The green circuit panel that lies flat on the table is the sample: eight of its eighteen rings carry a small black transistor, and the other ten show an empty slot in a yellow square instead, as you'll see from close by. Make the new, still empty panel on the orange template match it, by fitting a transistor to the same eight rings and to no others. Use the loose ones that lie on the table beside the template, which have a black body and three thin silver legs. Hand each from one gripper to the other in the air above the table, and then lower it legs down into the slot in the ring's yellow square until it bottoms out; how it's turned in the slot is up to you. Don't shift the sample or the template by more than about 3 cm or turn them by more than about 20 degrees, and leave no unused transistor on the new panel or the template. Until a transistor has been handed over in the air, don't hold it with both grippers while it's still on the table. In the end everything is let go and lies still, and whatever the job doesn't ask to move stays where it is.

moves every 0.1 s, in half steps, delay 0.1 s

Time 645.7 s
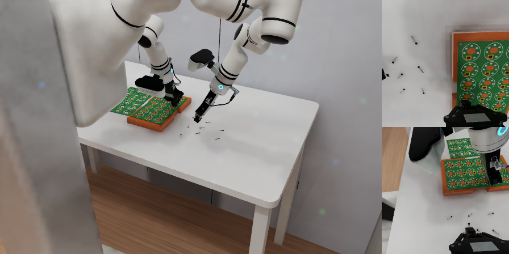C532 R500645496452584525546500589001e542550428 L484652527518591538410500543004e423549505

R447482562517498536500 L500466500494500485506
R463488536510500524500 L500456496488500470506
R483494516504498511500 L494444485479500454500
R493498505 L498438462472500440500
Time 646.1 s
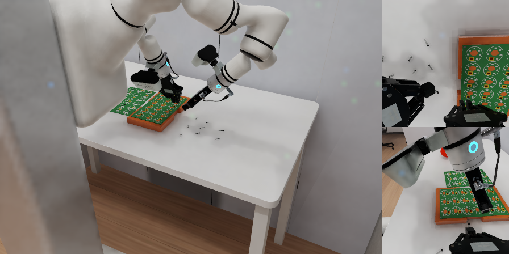C532 R492642505437571531544500590001e536559432 L487644522537588529413523543010e411549513

L497450445468500437500
L496466441468498437500
L501492450474498452500
L501512470481496469500
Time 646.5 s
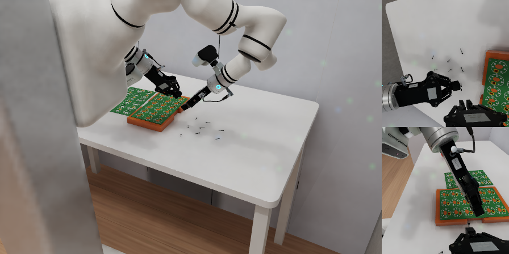C532 R492642505437571531544500590001e535559433 L489636510572569511432565535010e386557518

L503510486490498485500
L498508490496500495500
hold
hold
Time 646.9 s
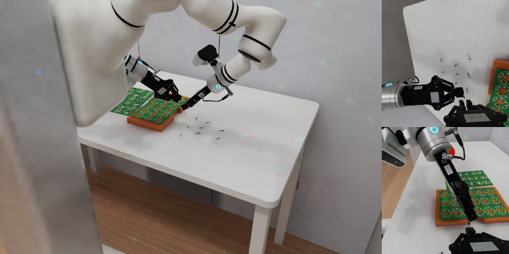C532 R492642505437571531544500590001e535559433 L489637508576564509437571532010e378563514

hold
hold
L503506497
L507510495
L508510493
